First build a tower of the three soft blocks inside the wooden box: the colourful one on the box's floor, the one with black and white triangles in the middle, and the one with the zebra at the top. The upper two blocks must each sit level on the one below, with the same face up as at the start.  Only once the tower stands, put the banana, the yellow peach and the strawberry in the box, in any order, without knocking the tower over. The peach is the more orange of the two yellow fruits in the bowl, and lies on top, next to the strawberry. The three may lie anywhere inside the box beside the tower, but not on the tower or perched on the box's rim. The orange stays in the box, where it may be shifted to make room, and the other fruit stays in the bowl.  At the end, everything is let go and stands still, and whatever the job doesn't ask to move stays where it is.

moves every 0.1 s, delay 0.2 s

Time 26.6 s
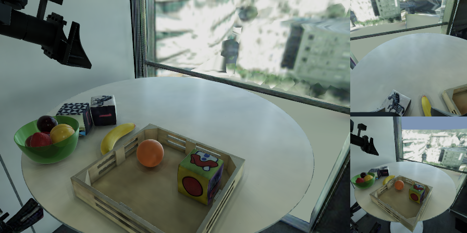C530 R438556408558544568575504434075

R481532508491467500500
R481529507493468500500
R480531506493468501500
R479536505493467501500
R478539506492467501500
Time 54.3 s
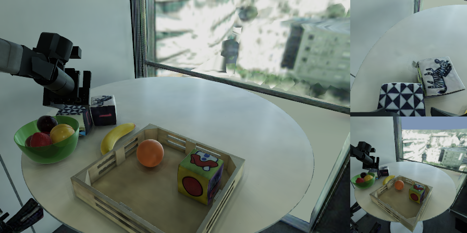C530 R425589410494561579600501507075

R501504504
R501504503
R500505503
R500506501
R500506500
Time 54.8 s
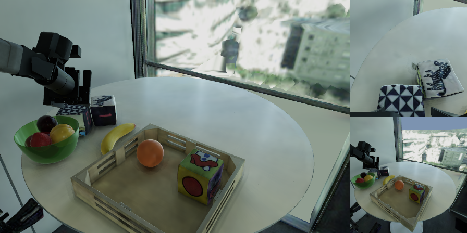C530 R426588411494559580600501507075

R500506500
R499504499
hold
hold
hold
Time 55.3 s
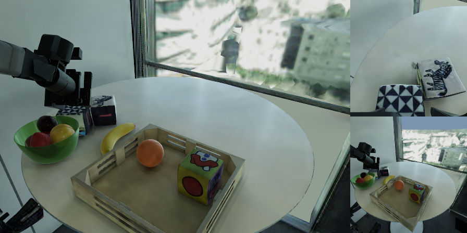C530 R426590411494560580600501507075

R500497500
R500494500
R500491500
R500487500
R500481500
R500475500
R500476501
R500479501
R500481500
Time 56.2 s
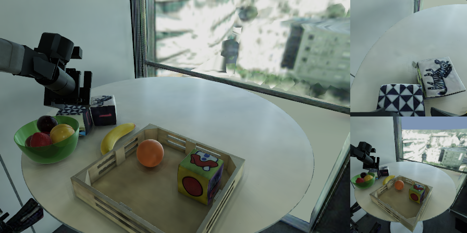C530 R426588411494561579600502507075

R500481501
R501480501
R501481502
R501484501
R500488501
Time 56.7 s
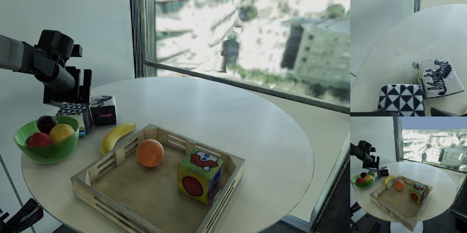C530 R426587411493562578600502507075

R500492501
R500497500
hold
hold
R500502499
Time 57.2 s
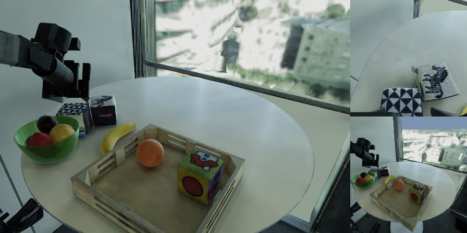C530 R426583411494560580600501507075

R500502500
R500502499
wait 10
R500504500
R500507500
R500508500
R500509500
R501507502
R501505503
R501504504
R501504504
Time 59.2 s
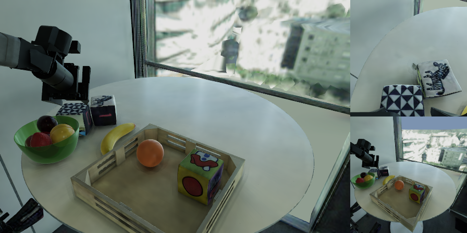C530 R425585410494561579600502507075

R501503504
R501503503
R501504503
R501504503
R501504502
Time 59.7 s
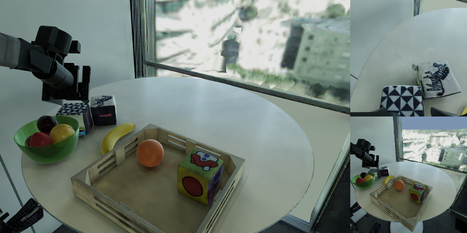C530 R426585411494560580600501507075

R500504502
R500505501
R500505500
R500505500
R500505499
